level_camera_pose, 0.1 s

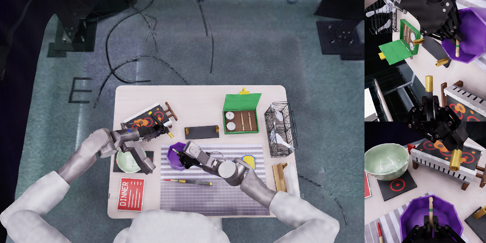R 1 1210 305, -71 58 40, 49 0 87, 5. L -60 1115 376, 72 60 35, -55 80 -25, 11. Camera 1281, 1 94 35, 100 -1 0
R500802326429558540549500587005 L485779344572560535445580475011

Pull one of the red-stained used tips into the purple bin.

R500802326429558540549500587025 L485779344572560535445580475000
